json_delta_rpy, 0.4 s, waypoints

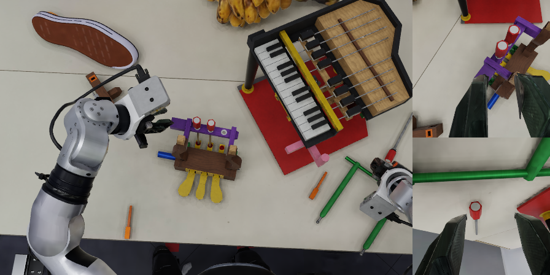R 299 -358 48, 50 -16 -85, 53 83 16, 45. L 360 107 220, 29 -63 -72, -91 -42 0, 23. Camera 87 38 933, 31 0 -95, -2 -100 0

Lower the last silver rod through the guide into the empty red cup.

{"right": {"position": {"x": 11.1, "y": -17.1, "z": 5.9}, "rotation": {"roll": -7.9, "pitch": -1.1, "yaw": -1.9}, "grip": 0.55}, "left": {"rotation": {"roll": 0.1, "pitch": 0.0, "yaw": 0.1}}}
